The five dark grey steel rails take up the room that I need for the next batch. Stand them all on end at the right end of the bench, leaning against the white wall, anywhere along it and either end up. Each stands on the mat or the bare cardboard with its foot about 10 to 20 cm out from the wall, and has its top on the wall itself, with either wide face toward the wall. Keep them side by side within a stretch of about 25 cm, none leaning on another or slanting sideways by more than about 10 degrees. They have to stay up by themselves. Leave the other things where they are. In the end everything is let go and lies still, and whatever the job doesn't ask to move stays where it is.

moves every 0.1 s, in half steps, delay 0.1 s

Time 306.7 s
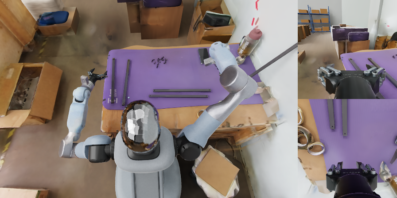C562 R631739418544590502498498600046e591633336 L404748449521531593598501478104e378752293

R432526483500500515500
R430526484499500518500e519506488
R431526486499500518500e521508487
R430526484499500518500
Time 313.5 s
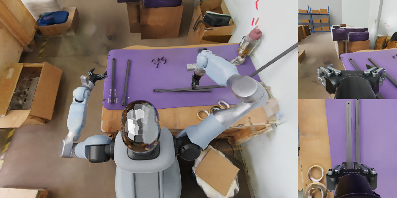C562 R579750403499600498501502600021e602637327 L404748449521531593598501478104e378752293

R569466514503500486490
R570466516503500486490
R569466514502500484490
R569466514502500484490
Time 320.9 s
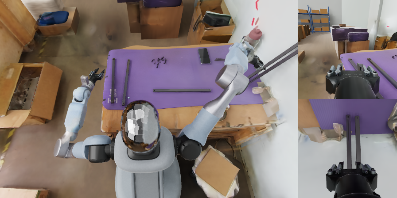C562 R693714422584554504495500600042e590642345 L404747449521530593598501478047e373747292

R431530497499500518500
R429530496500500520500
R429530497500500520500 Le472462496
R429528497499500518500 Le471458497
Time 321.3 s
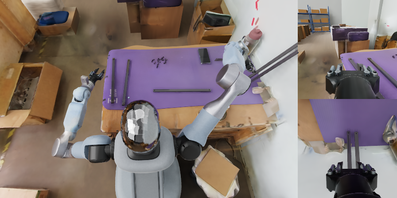C562 R679720421576565504496499600046e589638342 L404748449521530593598500478047e371744292

R429528497499500518500
R429530497500500520500
R431530497500500520500
R430528495499500518500 Le480470500
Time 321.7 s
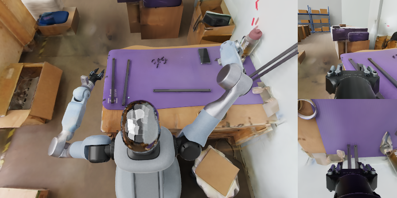C562 R665726421567574503496499600046e588635340 L404748449521531593598501478047e369740292

R430530495499500518500 Le478466500
R431530497499500518500
R431528497500500520500
R430528495500500520500
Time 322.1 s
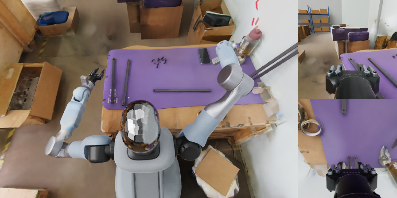C562 R651732420557582503497499600046e589634338 L404748449521531593598501478047e366737292

R430528495499500518500
R430530495499500518500 Le485476500
R430530495500500520500e518506490 Le485474500
R432528494500500520500e518506490
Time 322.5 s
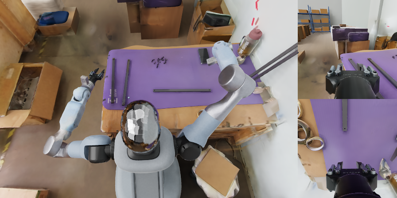C562 R637738419546589502497499600046e590633337 L404748449521530593598501478047e365735292

R429528496500500520500
R429528496499500518500 L507504497497500499500
R430528495499500518500 L513504495496498500500
R432530494499500518500 L530506489492496501500
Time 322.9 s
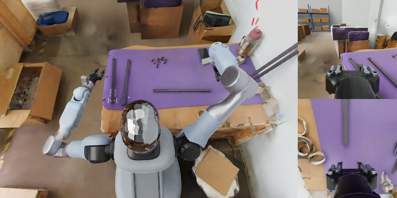C562 R623743418533594502497499600046e592634336 L404748449520532593598500479047e365734292

R431530492499500518500 L547510482489496500500e495488513
R430532493500500520500 L564512477486496502500e495488519
R430532495498500520500 L565514474483494505500
R432532494497500519500 L576510474484496503500
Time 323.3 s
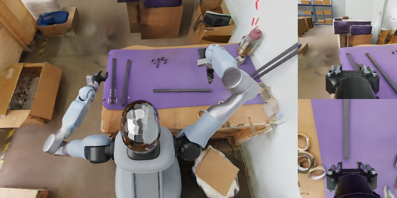C562 R609748417521598502498498600046e594636335 L412752445514541590599500484047e365734295

R430530495499500518500 L576512474483496501500e510506539
R430530493499500518500 L572512476483494501500e511498545
R430530493499500518500 L570512475484494503500
R430532493499500518500 L573514473484496503500
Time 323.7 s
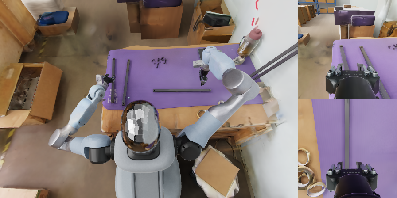C562 R595754416508600501499499600046e596638336 L426755440509553584599500490047e369737304

R431532492498500520500e519524505 L570516475484496503500e511482561
R433530491497500519500e519526505 L566514476484496503500e515484565
R439526493498500516500 L560514479484494503500
R455518495500500511500 L541508485490496502500
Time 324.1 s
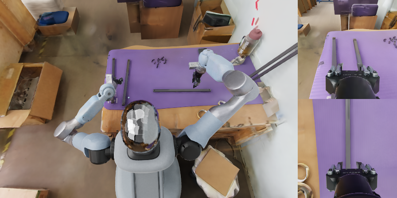C562 R581760415495600501499499600046e599642337 L439759435504564577600500495047e373737316

R465516495499500509500 L531508487492498501500e501474532
R465516495498500510500 L521510487492498501500e492462532
R468516496499500509500 L516506491494498502500
R475512498501500508500 L512508493494496502500
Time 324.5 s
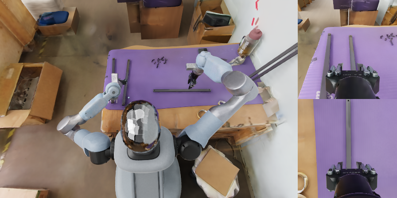C562 R574763415489599501499499600046e600644338 L446760433503568574600500496047e376735323

R481508495499500507500 L510508493e492466521
R483508496 L504508494496498500500e482454519
R484508498500500504500 L496506495
R485506500 L500506496
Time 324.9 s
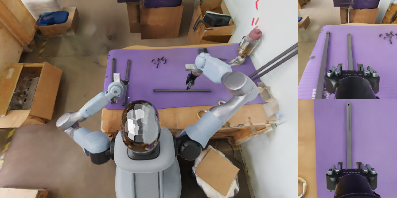C562 R571764414485599501499499600046e600645338 L449760432502569572600500497047e375731327

R483506496498500505500 L500508496496498502500e491464515
R483508496 L501508493e485454517
R491506499 L493504499
R496502500 L494508496
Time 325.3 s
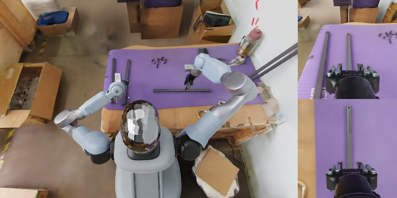C562 R568765414483599500499500600046e600646339 L450761431502570572600501497047e374726329

L492506497
L492506497
L492506497
L492506497
L495504498
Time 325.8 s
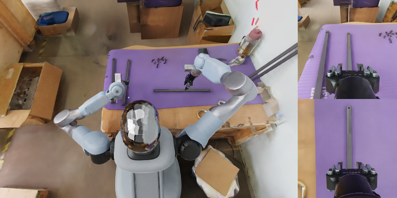C562 R568765414483599500499500600046e600646339 L450761431501570571600501497047e374725329

L496502500
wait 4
R496516500 L499516503499498503500
R489532500 L501530506497498503500
R488540498 L505540507e504486514
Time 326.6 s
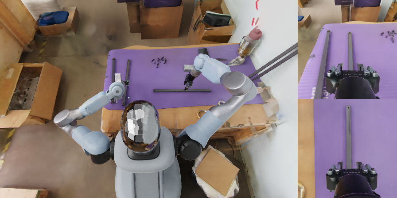C562 R567767414483598500500499600046e600647340 L449763432500571571600502499047e374725330

R488538497 L502540510e498480512
R490530498 L496530510
R492524497 L498524505
R495516498 L501516502
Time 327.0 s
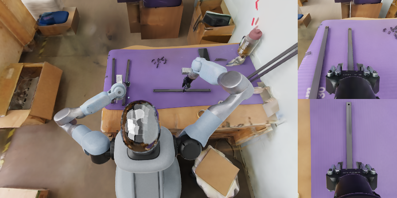C562 R565774414483598500500500600046e599649343 L449770433499571570600502499047e374723331

R497510499 L504512500e500482511
R497504499498500501460 L504506500498500501460e498480512
R498502501500500500460 L499500503499500503460
R499500503500500500466 L501500502501500502465
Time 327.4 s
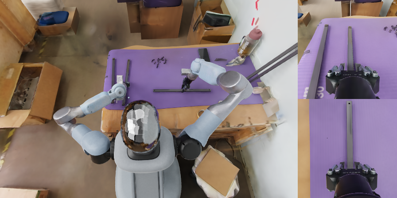C562 R564776414482598500500500600027e599650344 L450772433499572570600503499028e374722332

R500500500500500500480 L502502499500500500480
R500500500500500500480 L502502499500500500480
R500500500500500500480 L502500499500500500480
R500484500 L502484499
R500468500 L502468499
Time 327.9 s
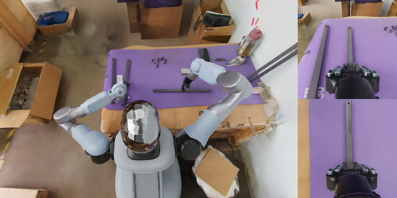C562 R564776414482598499500501600021e599650344 L450772433498572570600503499021e374721332

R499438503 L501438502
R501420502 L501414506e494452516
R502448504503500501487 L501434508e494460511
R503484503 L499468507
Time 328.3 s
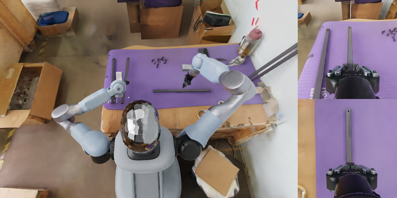C562 R564764414482598500500500600000e599646340 L450761433499572569600503499021e374717334

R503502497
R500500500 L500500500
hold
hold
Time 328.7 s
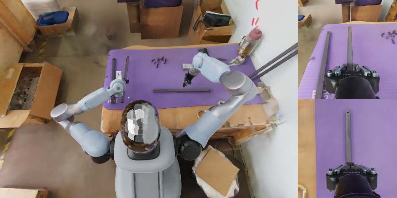C562 R564764414482598500500500600000e599645339 L450760433498572569600503499021e373715335

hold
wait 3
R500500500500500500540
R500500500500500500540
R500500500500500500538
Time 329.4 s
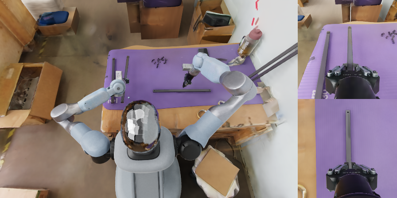C562 R564764414482598500500500600018e599645339 L450760433499572570600503499021e373715334

R500500500500500500518
R500500500500500500507
hold
hold
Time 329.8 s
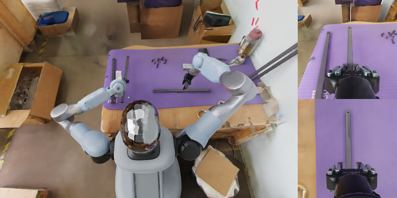C562 R564764414482598500500500600045e599645339 L450760433499572570600503499021e373715334

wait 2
R501518497
R501534497
R501546493499498498500
R501548493
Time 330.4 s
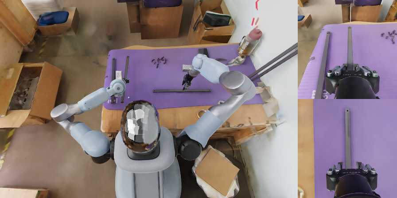C562 R564767414482598501500499600046e600646341 L450760433499572570600503499021e373715334

R501540493
R502530495
R501520497
R501514497
